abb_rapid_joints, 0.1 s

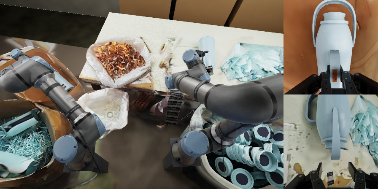R joints -76 -91 -132 -43 54 21, 468 -488 116, 20 -56 -80, -21 -83 52, 64. L joints -45 -158 -53 -67 77 -3, 697 723 -149, 6 -27 -96, 74 -64 22, 23. Camera -169 -45 998, 49 -2 -87, -4 -100 0
T_ROB_R: MoveAbsJ [-75.8,-91.0,-132.3,-42.7,53.7,21.4], vmax, fine, tool0;
T_ROB_R: g_MoveTo 64.3;
T_ROB_L: MoveAbsJ [-45.3,-158.0,-53.4,-67.5,76.6,-2.8], vmax, fine, tool0;
T_ROB_L: g_MoveTo 23.2;

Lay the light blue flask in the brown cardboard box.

T_ROB_R: g_MoveTo 64.1;
T_ROB_L: MoveAbsJ [-45.2,-157.6,-53.6,-67.4,76.6,-2.8], vmax, fine, tool0;
T_ROB_L: g_MoveTo 0.2;
